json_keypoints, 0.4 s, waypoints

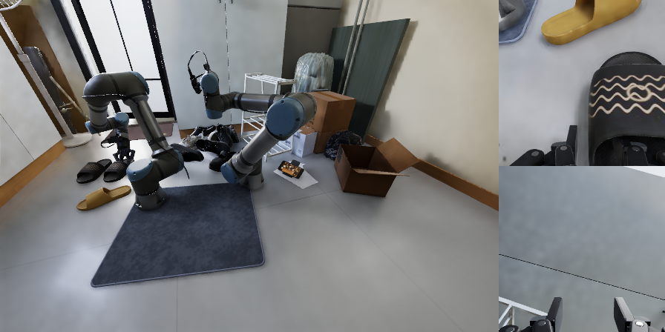R 297 -130 563, 99 -12 -3, 6 26 96, 53. L 375 477 49, -71 0 -70, 15 98 -15, 38. Camera -847 3 700, 80 -25 -54, -30 -95 0
{"right": {"points": [177.7, -115.9, 566.9, 294.4, -139.9, 527.8, 299.1, -121.1, 597.9]}, "left": {"points": [460.2, 477.1, 133.0, 379.1, 505.3, 44.2, 370.5, 448.4, 53.1]}}

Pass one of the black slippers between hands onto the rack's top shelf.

{"right": {"points": [177.6, -115.8, 567.0, 294.3, -139.8, 528.0, 299.0, -121.0, 597.9]}, "left": {"points": [460.1, 478.1, 134.2, 376.2, 486.8, 48.3, 373.4, 467.2, 51.4]}}
